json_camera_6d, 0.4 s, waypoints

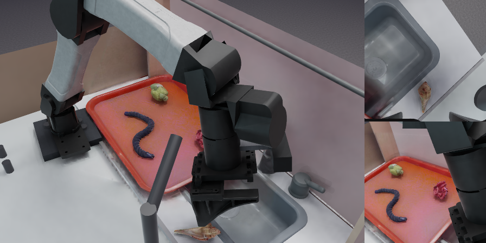R 36 144 579, 15 88 45, -13 47 -87, 74. Camera 557, 0 -78 -63
{"arm": {"position": [0.036, 0.144, 0.579], "rotation": [0.980, -0.070, -0.185, -0.131, 0.469, -0.873], "gripper": 0.074}}

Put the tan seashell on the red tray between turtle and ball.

{"arm": {"position": [0.027, 0.163, 0.600], "rotation": [0.978, -0.072, -0.197, -0.140, 0.476, -0.868], "gripper": 0.053}}
